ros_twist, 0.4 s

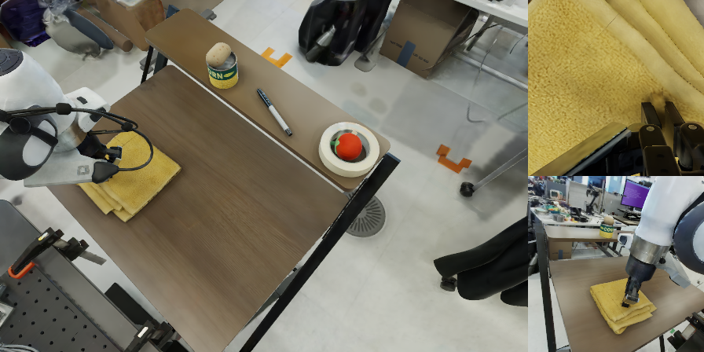R 499 224 32, 3 1 -100, -73 68 -2, 9. Camera 460 -276 710, 35 29 -89, 65 -76 0

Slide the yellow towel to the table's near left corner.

twist: {linear: {x: 0.002, y: 0.092, z: -0.001}, angular: {x: 0.00, y: 0.00, z: -0.01}}
gripper: {position: 0.000}
